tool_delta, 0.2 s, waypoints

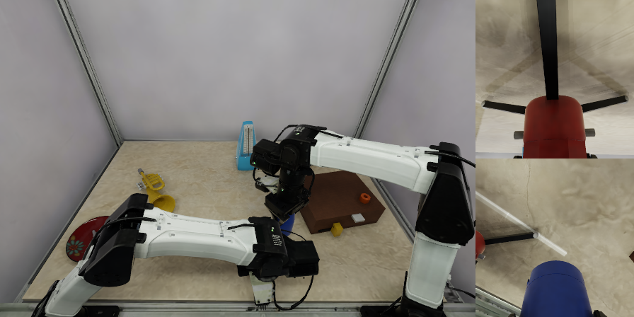R 126 516 373, 1 100 -1, 78 0 62, 47. L 43 589 308, -6 83 55, -99 2 -14, 34. Camera 659, 0 64 77, 100 0 0

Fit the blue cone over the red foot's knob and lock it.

R500500500500500500455 L500500502499500500527
